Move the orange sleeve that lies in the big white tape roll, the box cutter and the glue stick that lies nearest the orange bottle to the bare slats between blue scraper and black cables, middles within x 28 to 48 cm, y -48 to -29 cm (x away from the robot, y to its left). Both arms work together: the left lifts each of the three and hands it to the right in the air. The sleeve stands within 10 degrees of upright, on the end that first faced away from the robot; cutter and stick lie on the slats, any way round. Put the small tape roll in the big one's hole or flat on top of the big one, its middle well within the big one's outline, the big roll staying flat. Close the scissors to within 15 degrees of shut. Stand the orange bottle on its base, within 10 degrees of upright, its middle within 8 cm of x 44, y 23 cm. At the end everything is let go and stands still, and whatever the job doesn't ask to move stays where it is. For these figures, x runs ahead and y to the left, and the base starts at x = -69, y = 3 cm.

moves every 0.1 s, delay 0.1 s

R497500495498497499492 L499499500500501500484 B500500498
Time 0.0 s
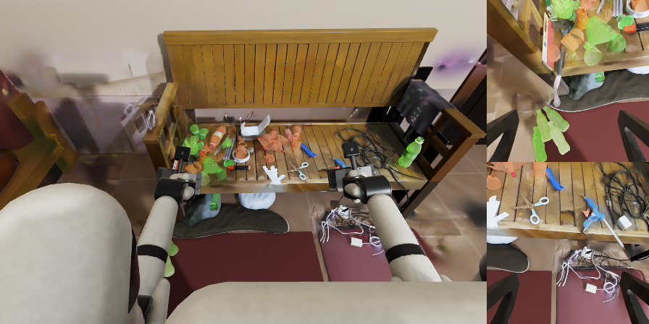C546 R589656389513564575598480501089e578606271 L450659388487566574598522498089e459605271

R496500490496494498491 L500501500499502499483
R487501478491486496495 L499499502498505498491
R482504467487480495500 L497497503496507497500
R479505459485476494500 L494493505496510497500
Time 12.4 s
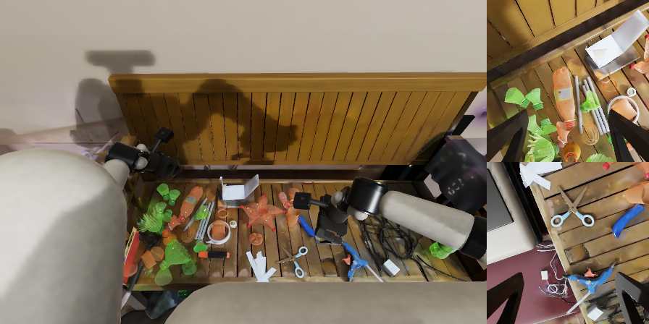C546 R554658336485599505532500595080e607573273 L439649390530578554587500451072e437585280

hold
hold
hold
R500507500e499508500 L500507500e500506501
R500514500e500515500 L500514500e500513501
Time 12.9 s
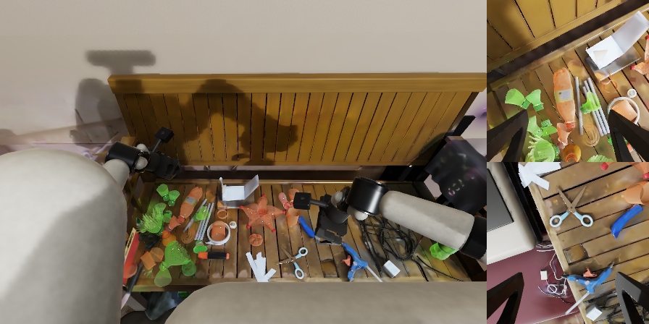C546 R555652335485599505533500594080e607568271 L440643390531578554587500450072e437579280

R500519498e500519501 L501520499e499520500
R499522499e501522502 L501522500e498524500
R500523499e500523501 L500523500e499524500
R500523499e500522501 L499522499e499523500
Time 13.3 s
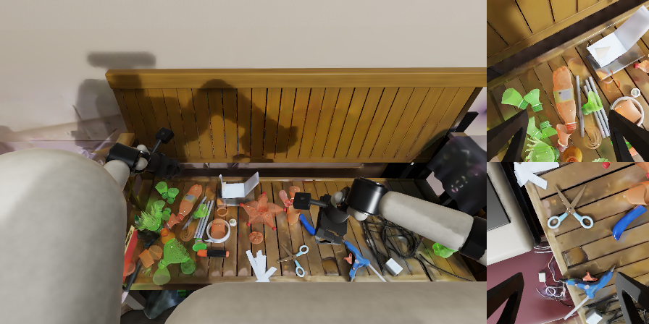C547 R556660333485599506533500594080e608575269 L441651388531578554587500450072e438586279

R500521499e501522501 L500521499e498522499
R500522500e501524501 L501523499e497525499
R500523500e501524501 L500523500e498524500
R500522500e500522501 L499523499e499523500
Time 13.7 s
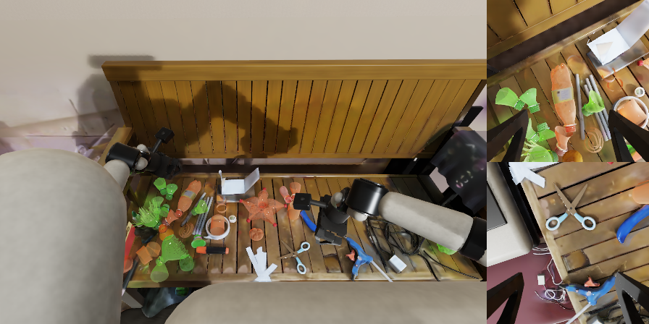C546 R554659336485599505532500595080e606573272 L439649390531578554587500451072e436584280

R499520499e501521501 L499522499e498523500
R500522499e502523501 L500522500e497525499
R500523499e501523501 L500522500e498524500
R500522499e500522501 L498523498e499523500
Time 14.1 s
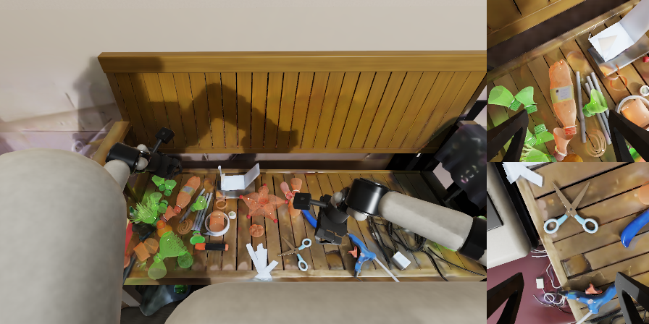C546 R558660338485599505532500595080e610575274 L443651392531578554587500451072e440586282

R500520499e501521501 L498522499e498522499
R500522500e501523501 L500523500e497524500
R500524499e500524501 L499523500e498524500
R500522499e500522501 L499522500e499523500
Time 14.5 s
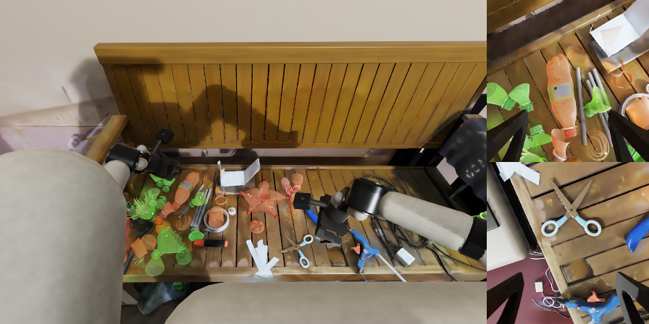C546 R556660337485599505533500595080e608575273 L441651391531578554587500450072e437586281

R500520499e501521501 L499520500e498523500
R500522500e501523501 L500522500e497525499
R500523500e501524501 L500523500e498524500
R499522499e500522501 L498523498e499523500
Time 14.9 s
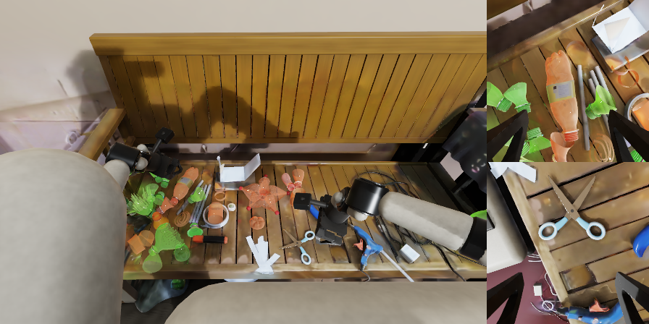C546 R555659335486599505532500595080e607574271 L440650389531578554587500451072e437585279

R499521499e501521501 L499522499e498523499
R500522500e501523501 L500523500e497525500
R500523499e501523501 L500523500e498524500
R500523498e501522500 L498523499e499522500
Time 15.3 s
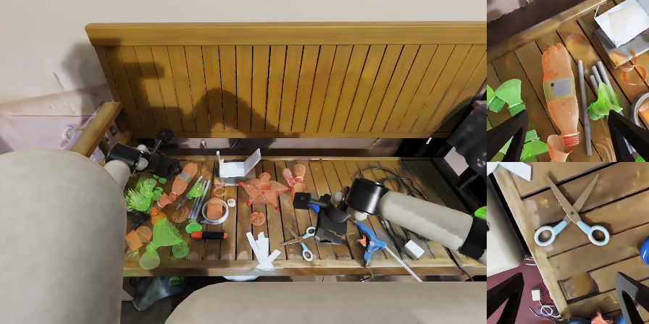C545 R556657336485599506533499595080e608572271 L441648390531578554587500450072e438583280

R500520499e501521501 L499521499e498522499
R500516500e501517501 L500516500e497519499
R500511499e501512501 L499511499e498512499
R500505499e501506501 L498506499e498506500
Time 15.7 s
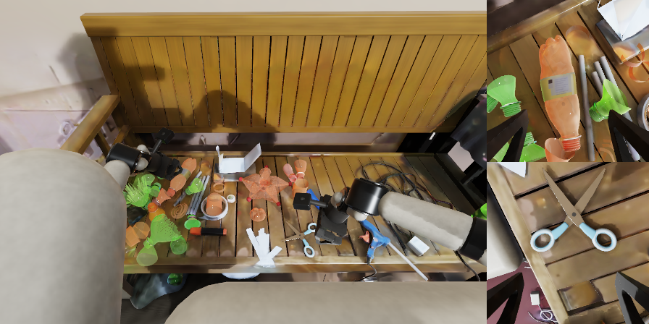C546 R555658333485599505533500594080e607573269 L440649387531578554587500450072e437584278

R500504499e501504501 L498504499e498505500
R500504499e501504501 L499504500e498506500
R500503500e501505501 L499505499e498506500
R500504500e501505501 L500505500e497507500
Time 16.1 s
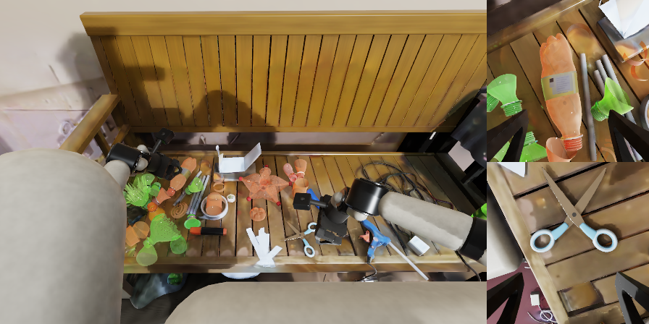C546 R555658333485599505533500594080e607573269 L440649387530579554587501450072e437584278

R500504500e502506502 L500505500e497507499
R500506500e501506501 L499506499e498507500
R500504499e500504500 L497504499e499505500
R500504499e500504500 L497504499e499504500
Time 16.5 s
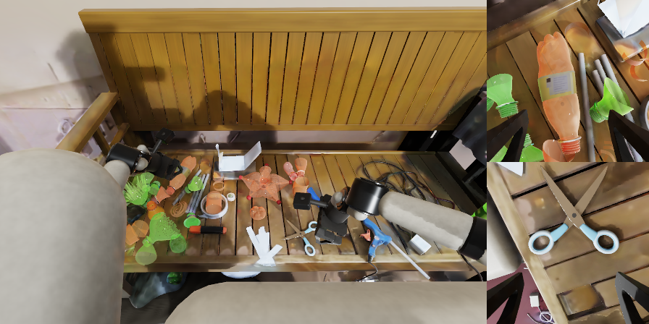C546 R556659335485599505531500595080e609574271 L441650388531578554587499451072e439585278

R500504499e501504501 L499504500e499504500
R500504499e501504501 L498504500e498505500
R500504499e501505501 L498504500e498506500
R500504500e501506501 L499504500e497507500
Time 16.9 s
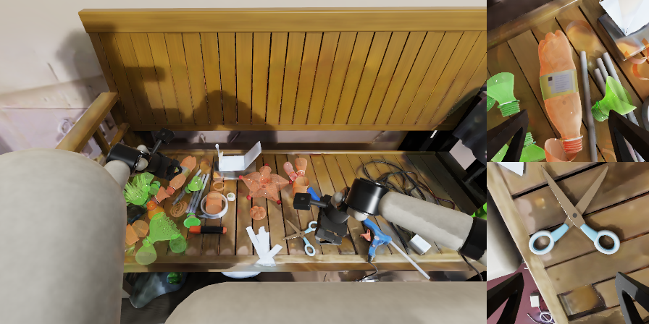C546 R556660334485599505531500595080e609575271 L440651388530579554587500451072e439586278

R500505500e501506502 L500505500e497507499
R501506500e501506501 L499506499e498507500
R500503499e501503501 L498504499e499504500
R500502499e501502501 L499503499e499502500
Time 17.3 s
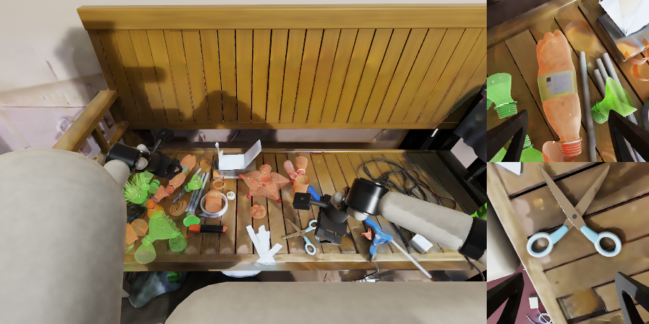C546 R556660335485599505531500595080e609574271 L441650388531578554587500451072e439585278

Re501501501 L499502499e499502500
Re501501501 L499502499e499502500
Re501501500 L498502499e499502500
L498502499
L499502499
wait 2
R499505500499501498500 L499503505
R498509501498501496500 L499506510500499501500
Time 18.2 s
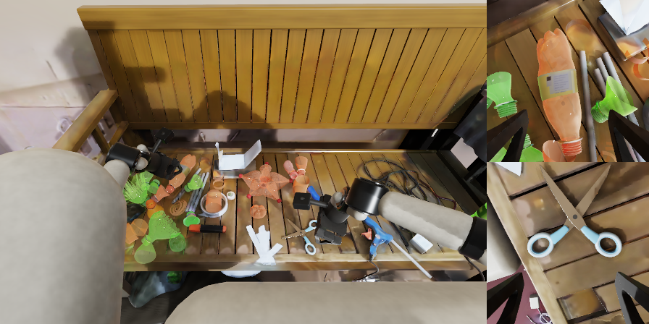C546 R556660334486599505532500595080e608575272 L440650388530579554588500452072e439585279

R495516506498500493500 L501517516
R495519510497499490500 L507524522501499499500
R493519510498500492500 L509530516
R493516509499500495500 L512529512
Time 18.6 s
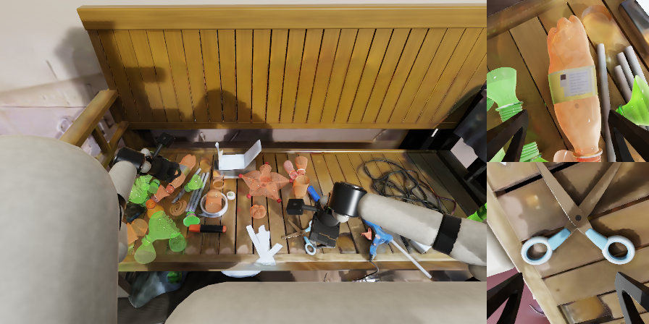C546 R555667335496600500533501595080e603578277 L437660392526580554589502454072e446582287

R497514506 L516521513
R500515504 L519519514501502498500
R501513502 L516516511501502498500
R501511500 L510513506
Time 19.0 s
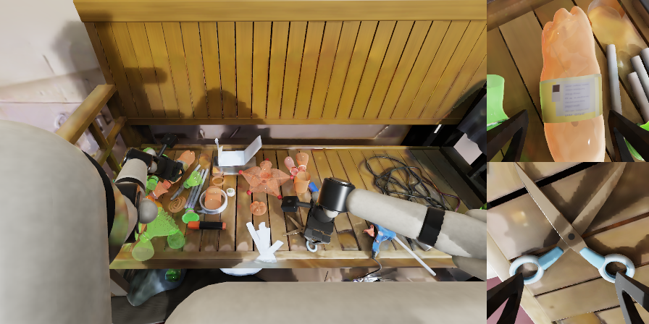C546 R550667336500600499534501594080e595578279 L436663396526580554589502454072e450578297

R501508501 L504507502500501499472
R501506501 L503502502500501499472
R501503501500500500460 L503500502500500499484
R500501500500499500460 L503500501500500499494
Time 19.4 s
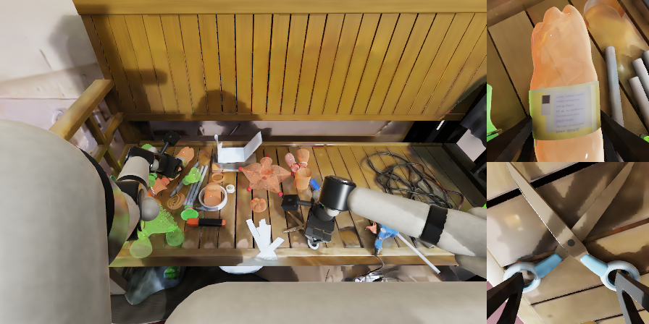C546 R552662338500600500534500594073e597575281 L439659398527579554588502453051e453575299

R500501501500500500460 L507495501500501498494
R500501500500500500464 L505491501500501499494
R500501501500500500481 L493478501501499501504
R500500501500500500495 L485467501
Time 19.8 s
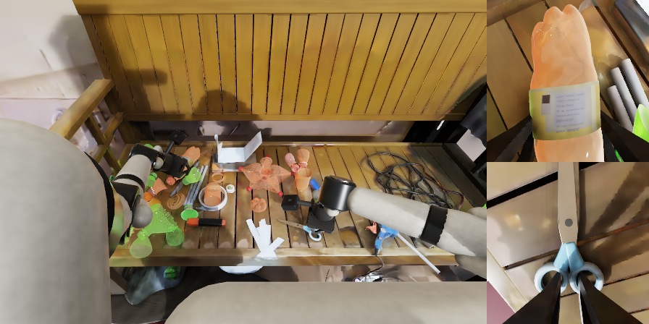C546 R552662338500600499534501594015e597575281 L444657398531579553587499452051e449574297

L488461499500505508500
L489460497499511514500
R501501501500500500505 L493471498498517519500e483485496
R501501500 L494479502499521523500e492483503
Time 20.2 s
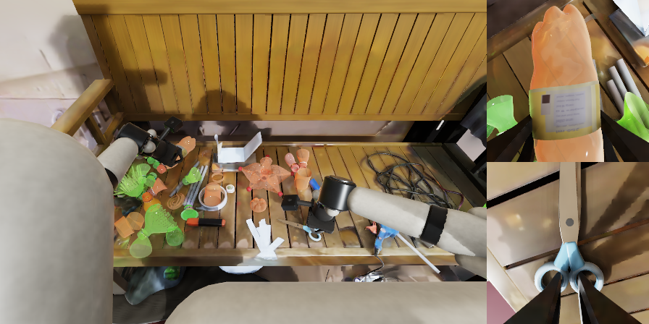C546 R552662337500600499534501594015e597575281 L441643398525583550582510443050e438570292

R501501500500500500514 L496491501498523525500
R500500501501500500507 L498494501498524523500
R499498500 L496494502498523524500
R500495501 L493494502498522525500
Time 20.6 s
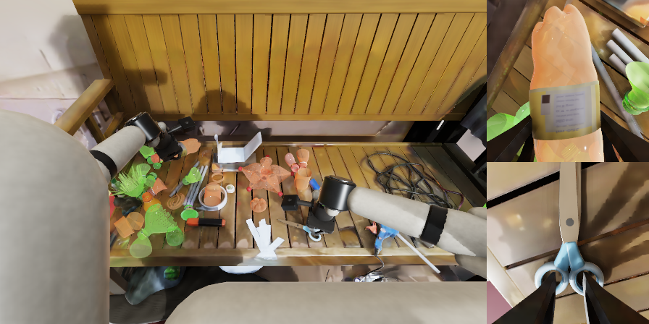C546 R552662337500600499534501594023e597574281 L441639398509591541551531420050e437564294

R501486501 L495496501498523524500
R502480500500500501500 L496496501498523523500
R503474500502500507500 L495496501498522524500
R504473498504500512500 L494496501497522525500
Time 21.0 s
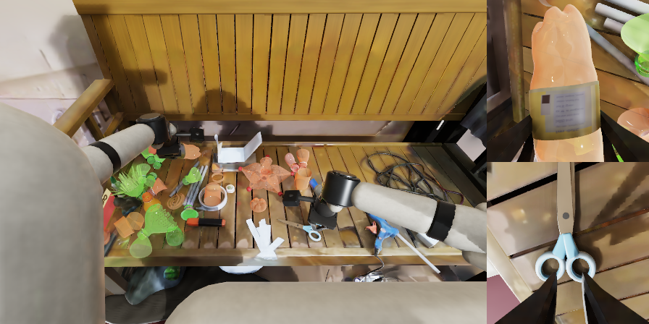C546 R551656338497600501533500594022e600572280 L440639398490591539509540409050e438559296

R507481498504501509500 L495496501497523524500
R506492494501501505500 L497496502497523524500
R500498496500500504500 L498496501498523524500
R499498501 L498496501498522524500
